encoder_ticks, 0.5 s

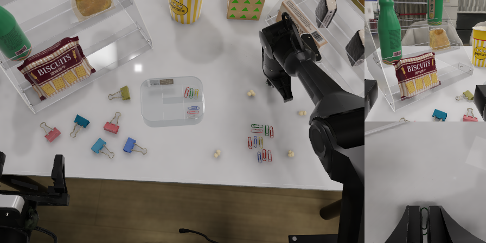R joints 15 129 -100 -14 60 99, 449 -205 16, 9 -19 -98, -95 -29 -3, 4. L joints -3 3 0 -1 7 0, 180 289 178, 100 -1 -3, -1 -100 -6, 90. Camera 7 6 850, 36 1 -93, 4 -100 0
2219,3518,905,1889,2726,3176,4,2014,2079,2048,2038,2128,2052,90

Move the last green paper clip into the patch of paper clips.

2222,3501,894,1890,2734,3177,1,2014,2079,2048,2038,2128,2052,90
